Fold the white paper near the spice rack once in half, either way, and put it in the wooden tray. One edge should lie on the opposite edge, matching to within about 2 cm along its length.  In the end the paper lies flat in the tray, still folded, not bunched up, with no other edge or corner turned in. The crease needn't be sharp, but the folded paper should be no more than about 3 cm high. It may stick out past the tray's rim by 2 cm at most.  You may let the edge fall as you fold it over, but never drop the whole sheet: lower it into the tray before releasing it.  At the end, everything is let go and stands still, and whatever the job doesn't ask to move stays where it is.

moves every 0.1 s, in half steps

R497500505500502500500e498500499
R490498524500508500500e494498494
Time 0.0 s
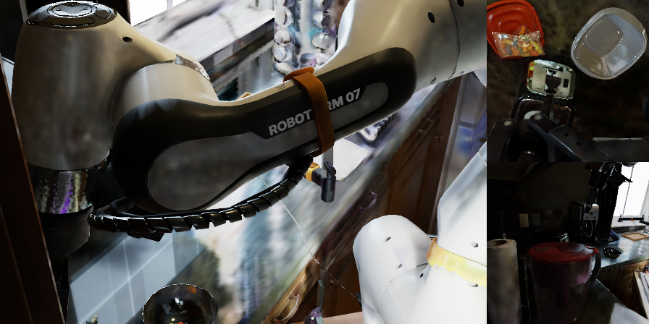C535 R441632364478597493529500404088e574569393

R478494552498520499500e489496487
R465490589498532499500e479494478
R452486625497546498500e467490470
R443480658495558497500e453488466
R441476689495568497500e439486465
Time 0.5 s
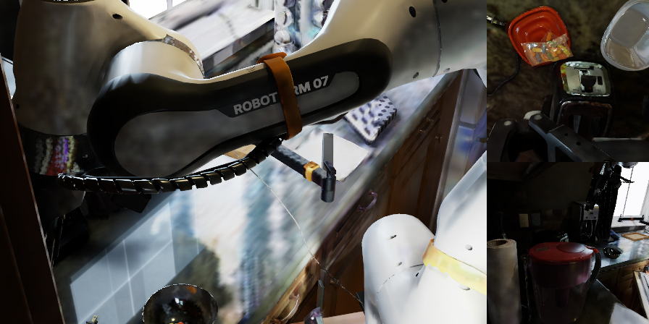C535 R436631383477597497506499400088e572569389

R447474716493576496500e428486468
R461472744491584495500e417486475
R483472766490590494500e411488485
R508472786490596494500e405490498
R511478701491570495500e427492505
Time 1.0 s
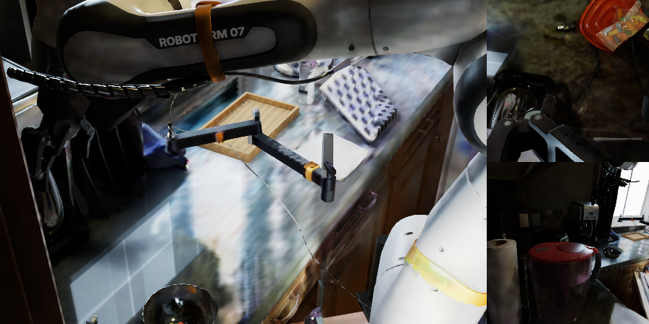C535 R433628432479597506455496411088e561567385

R530480708490572496500e427494516
R557478725488580497500e428496526
R597476770487596499500e425500538
R579480708488572500500e439500535
R602482712487574502500e443502547
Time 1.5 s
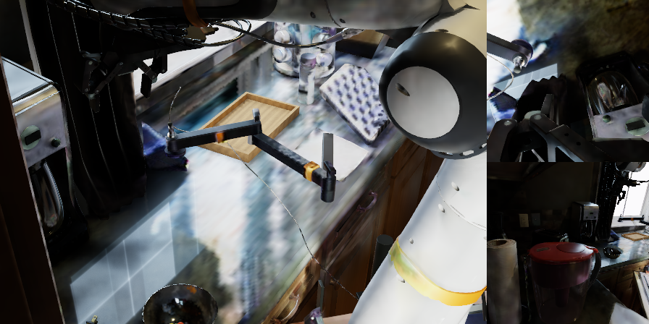C535 R448626476483598512418493443088e551566388

R628484712489580503500e448504558
R675482738489594503500e454508571
R636484677489570503500e465506558
R657486669491570504500e473508568
R674486660490574505500e481510573
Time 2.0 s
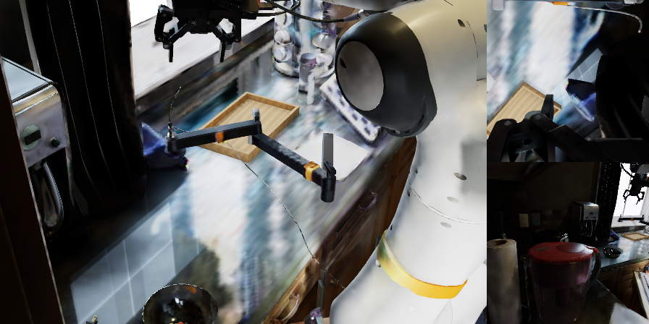C535 R479624513488598516401490487088e546567397

R713486665490584505500e491514579
R663488621492562505500e494512564
R670490609492560505500e499512563
R669490592492560505500e505514561
R688490587493564507500e511516563
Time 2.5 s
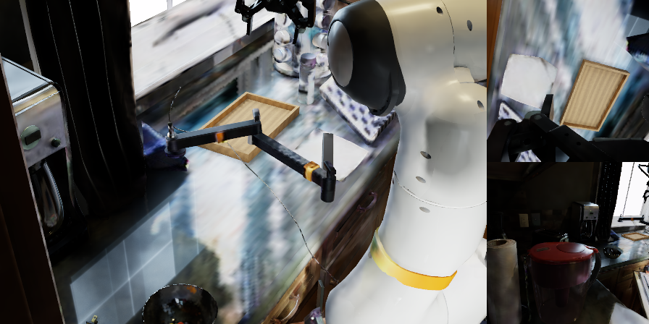C535 R516624536493598517405488528088e547568406

R692490577493560507500e518516563
R671492562493552507500e521516557
R626494544494540506500e519514549
R573492530496528507500e514512539
R526492518497518505500e507508527
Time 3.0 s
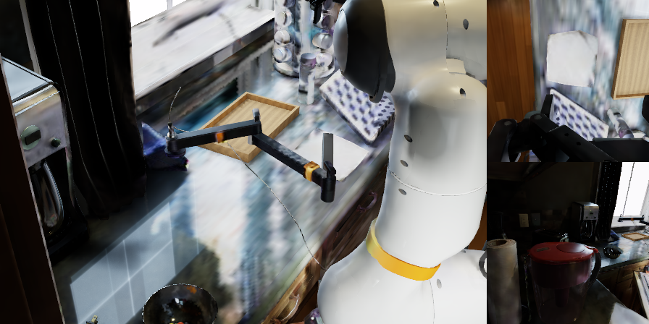C535 R546624546496598518416487553088e550570413

R499490509497510505500
R488490504497506505500
R489490503495504504500
R495490501495504504500
R496492502496504502500
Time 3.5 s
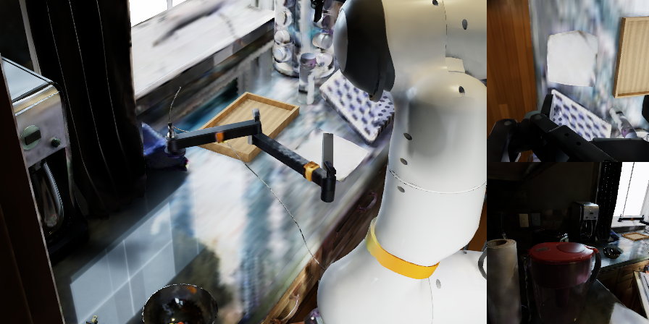C535 R546624546496598517417487555088e550570414

R497494505
R498496503
hold
hold
hold
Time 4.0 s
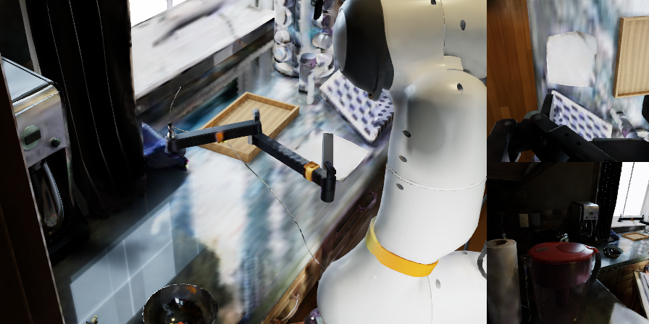C535 R546623547495599516418487556088e550571416

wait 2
R508530510e501504510
R531612538493502496500e506518548
R562724568485502493500e513542594
R557706563488502493500e513540586
R577780566485500491500e521560611
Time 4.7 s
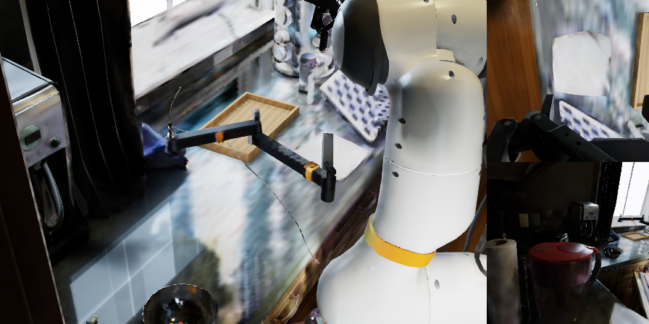C535 R550643552495599510420490559088e551575424

R557696542492496490500e515544575
R566736526490492489500e524556583
R565744509490490489500e528562580
R555718498492490490500e528556566
R538648495495490492500e519538542
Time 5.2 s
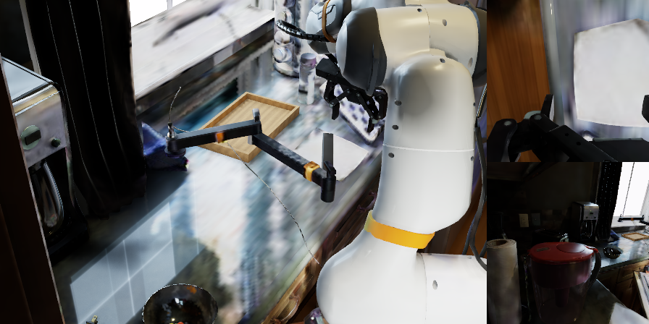C535 R562692557497600499421499562088e556587442

R518570497500488493500
R507510500504488493500
R503484499506488494500
R505482499506488494500
R508486498504490493500
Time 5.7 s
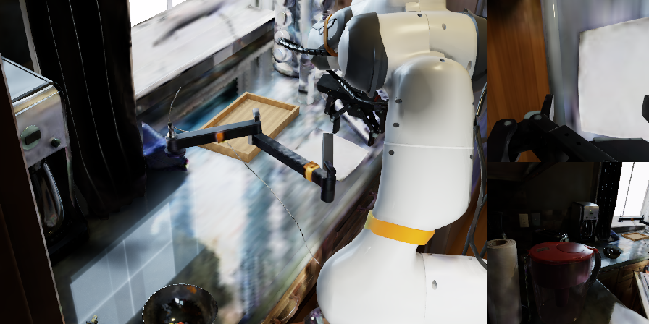C535 R563697558498600499420499560088e558590445

R509492494503492495500
R505498491502494497500
R502504489
R501504491
R500504493
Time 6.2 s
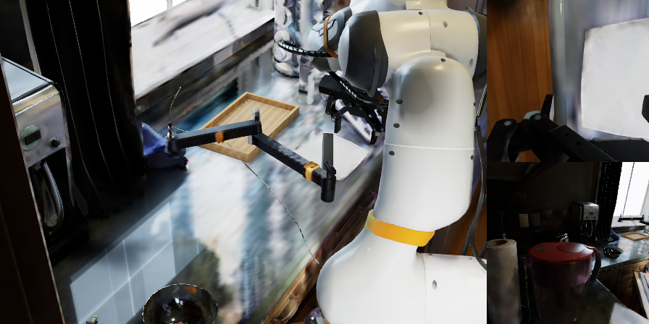C535 R564697557500600500418500557088e557589444

hold
hold
hold
hold
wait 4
R505518508500502500460
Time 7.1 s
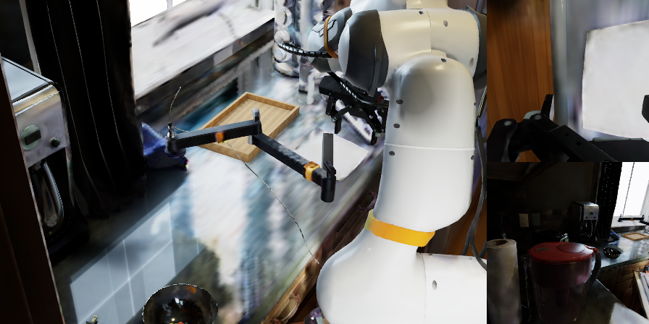C535 R564697557500600500418500557087e557588444

R509536512500502500460
R514554516500502500460
R518568520500502500460
R520576521500500500468
R520576524498500499478
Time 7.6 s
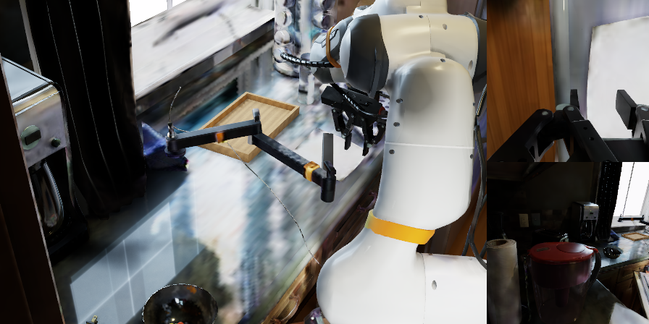C535 R566705557499600500419499558038e559591447

R516564524498500499489
R511552523
R507540523
R506532520
R506526520
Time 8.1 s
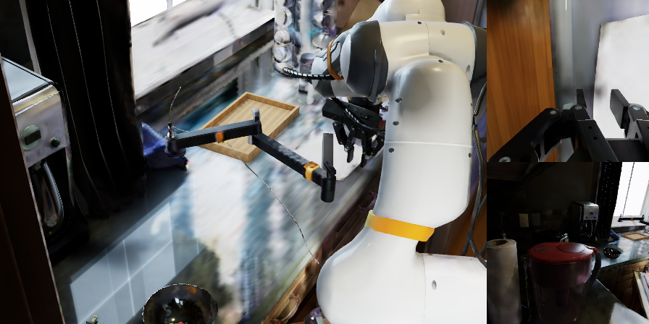C535 R567713558499600499419500558032e559595450

R507522519
R507520519501498498468
R507518519501498498468
R506514518501498498471
R507512516499500497482
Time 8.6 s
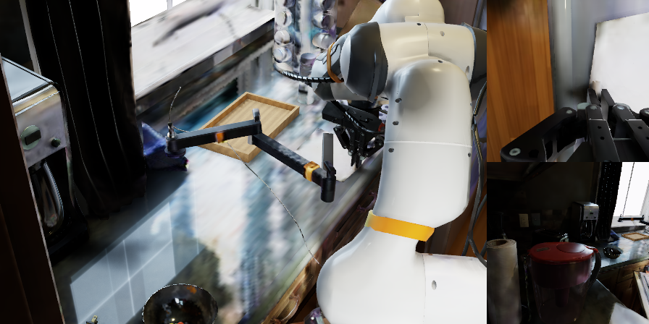C535 R567714558499600500419499558008e560595450

R507508516499500497492
R507508516499500497491
R504488516501500498491
R501470517
R490440524505500503491
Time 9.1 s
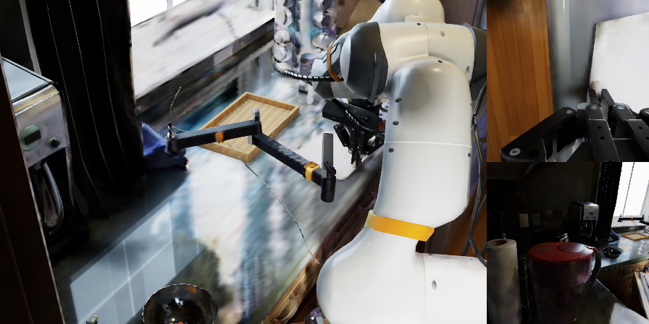C535 R567713560499600501419499558008e560595450

R478414524507500507491
R465394526512500515491
R456382522514500520491
R452380520513500524491
R452382517515500526491
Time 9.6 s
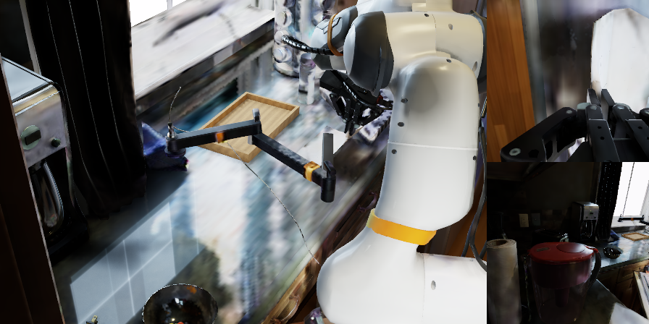C535 R562693566492599512419487557008e559589445

R464420509509500520491
R477456500503500514491
R485488491496500510491
R488504488496500507491
R490508489496500507491
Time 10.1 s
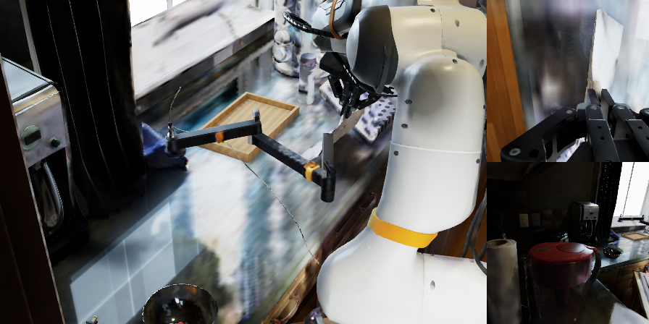C535 R559685568488598516420480557008e560586441

R489506491496500507491
R493502493497500505491
R495500497
hold
hold
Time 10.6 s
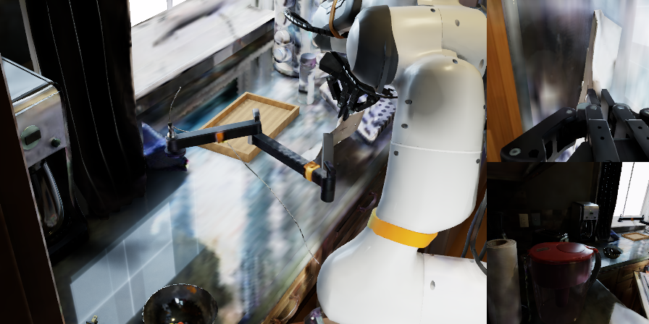C535 R558686567485598515420479557008e560586441

hold
hold
R502498504
R502498504
hold
R502498504
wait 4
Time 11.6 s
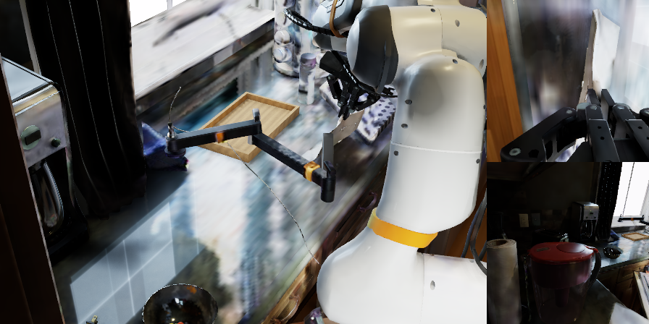C535 R558685567485598515420479557008e560586441

R476474513504500505491
R449448525509500508491
R424422536512500512491
R410408539513500513491
R403410539513500513491
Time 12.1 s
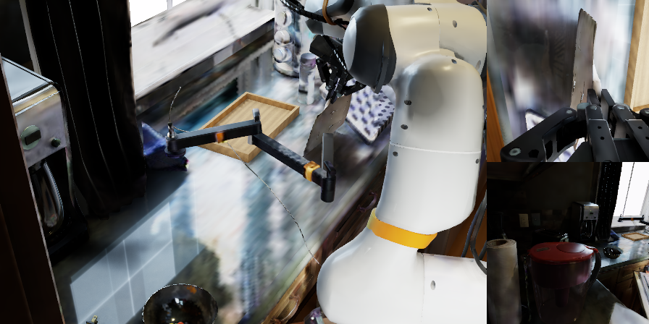C535 R549675572480596521421472554008e558586441

R402416541512502515491
R404440542509504515491
R406458543507504516491
R419476540506504513491
R419486544505504515491
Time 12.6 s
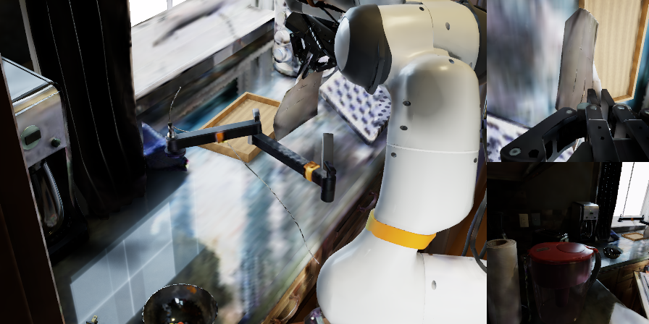C535 R532663578472592527422462550008e555586441

R417492552505504515491
R423494554505504515491
R420508559507504516491
R418520562507506519491
R429526559508506517491
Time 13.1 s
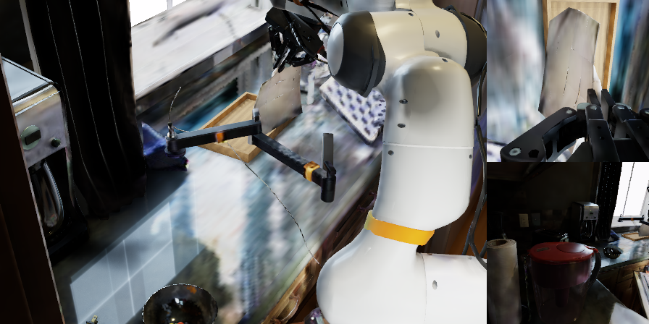C535 R518662584465589529424455547008e553590446

R433538560509508515491
R436548559508508514491
R437554557507508511491
R438556556507508511491
R444560553505508510491
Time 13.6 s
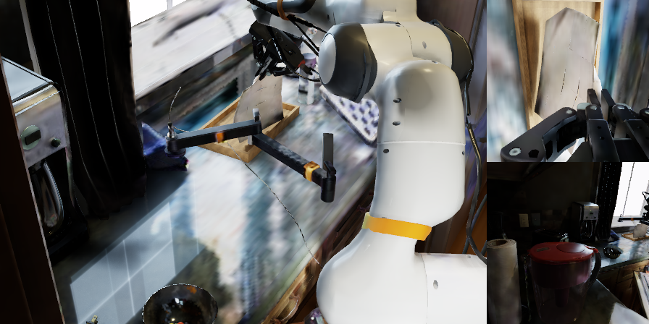C535 R508671591460586531427449546008e551597452

R450562547505508510491
R461566542505508510491
R470570538506508509491
R476574532505508508491
R481576528506506506491
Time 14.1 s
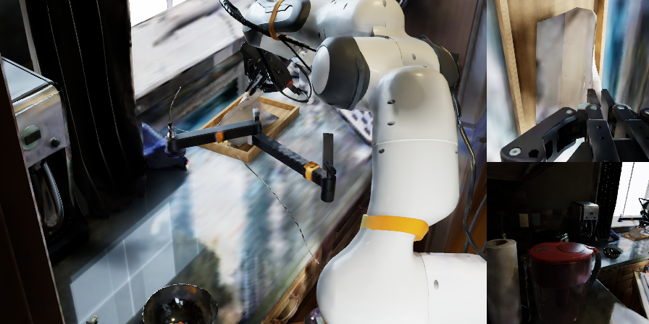C535 R503684594458585533429447546008e550605457

R485576521506506506491
R489576519506504506491
R494572513505504503491
R498570508
R503562502
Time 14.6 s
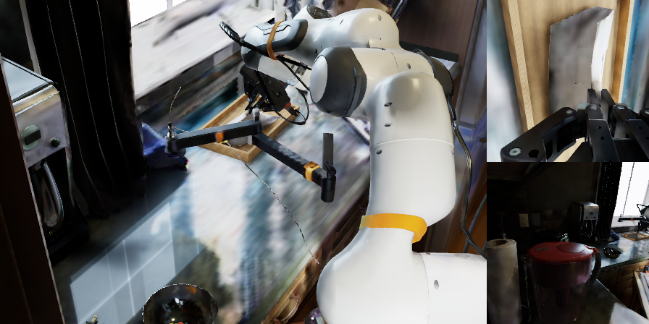C535 R503696596458584533430447547008e550610461

R508556498503502499491
R511552493
R516548489501502498491
R514538492
R508528495
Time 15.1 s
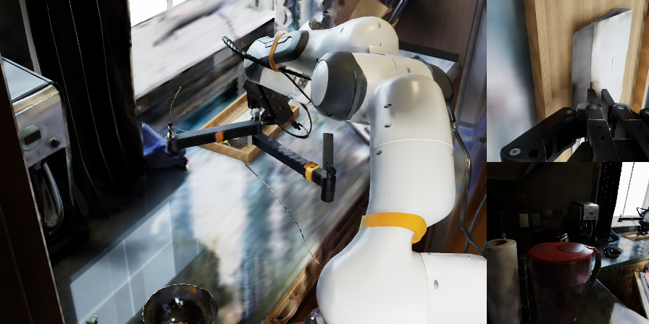C535 R506706594459585532429448548008e550613462

R503516499503502499527
R500508500503502499527
R500502500504502500535
R500500500504502500525
R505460496503502499540
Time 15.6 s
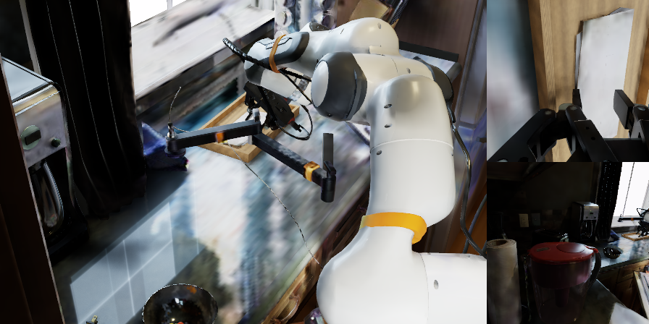C535 R506706594459585532429448548043e551613462

R510422492502502497532
R528390473498502492532
R549372450492502486522
R570372428486504480521
R585378411482506475511
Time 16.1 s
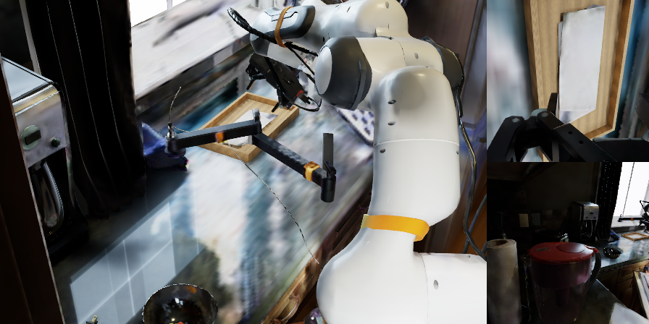C535 R510689593461586532427450546080e551604457

R568420424485508479509
R544462443489508487500
R524498461494508491500
R514520473495506492500
R511522481495506492500
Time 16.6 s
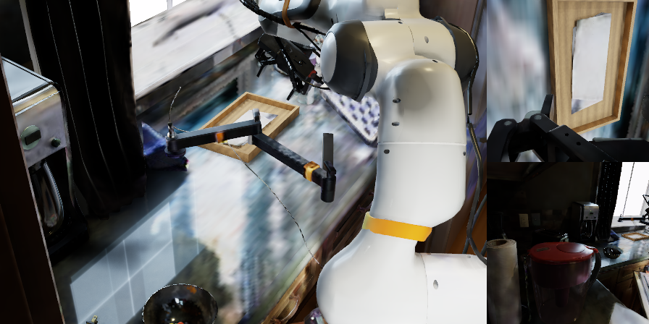C535 R517678585466590527424457549088e552595450

R511514486497506493500
R508506491499506495500
R506498494
R504494498
R500496500
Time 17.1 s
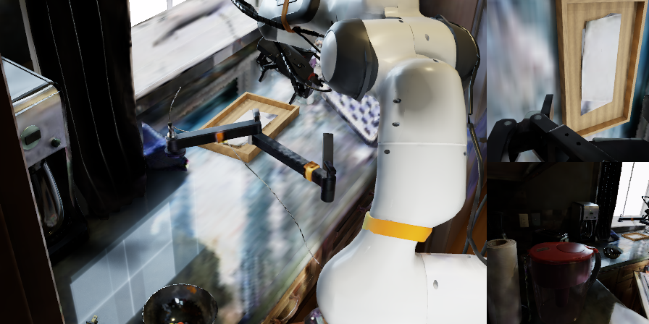C535 R518679583470592526424460552088e552594449

hold
hold
hold
hold
hold
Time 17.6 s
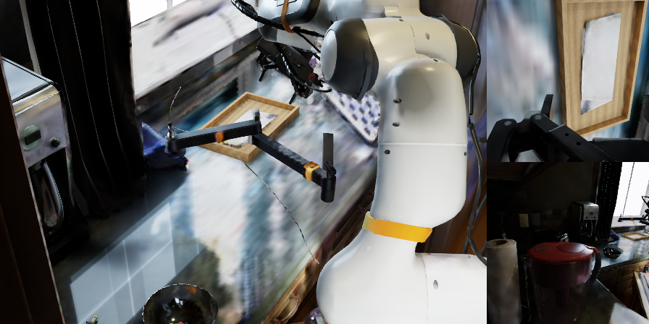C535 R518679583470592527424460552088e552593449

hold
hold
hold
hold
hold
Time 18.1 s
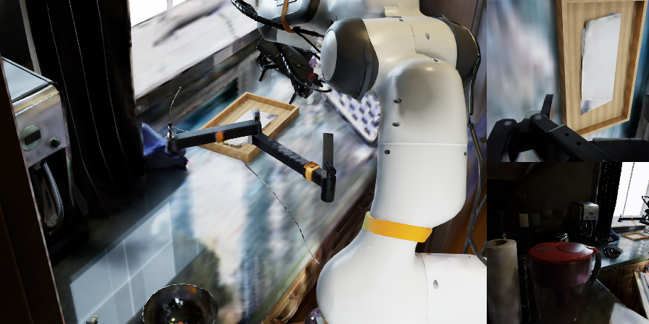C535 R518679583470592527424460552088e552593449

hold
hold
hold
hold
hold
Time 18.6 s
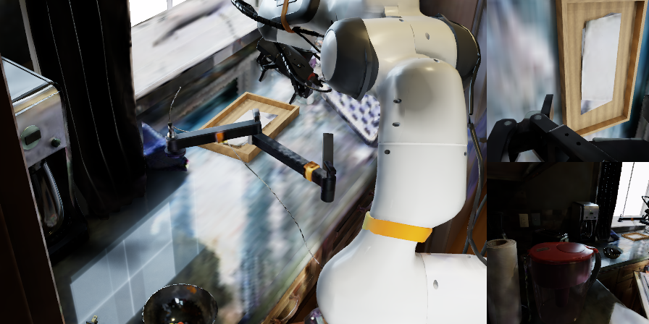C535 R518679583470592527424460552088e552593449

done
